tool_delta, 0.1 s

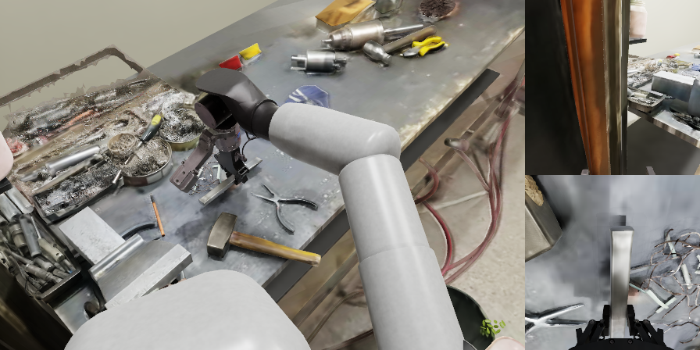R -75 757 681, 3 99 16, -73 -9 68, 20. L -529 664 67, -7 28 96, 100 -1 8, 71. Camera 795, -1 74 67, 100 1 0

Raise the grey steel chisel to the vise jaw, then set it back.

R500499506500499500480
